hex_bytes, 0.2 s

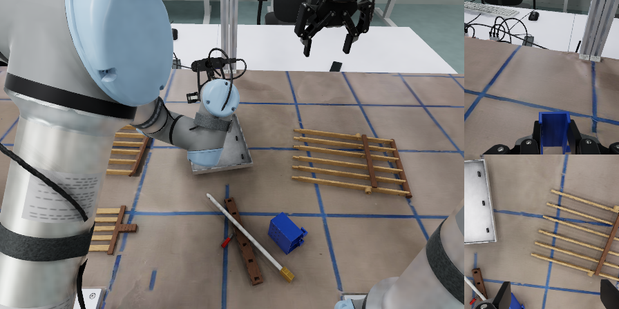R 211 298 600, 2 100 -5, 99 -1 14, 88. L -68 510 757, -17 52 84, 97 -5 23, 29. Camera 630, 1 72 70, 100 -1 0

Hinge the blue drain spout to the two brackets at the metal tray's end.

8008008008008008000007B18048307FB7FB7FCFFF
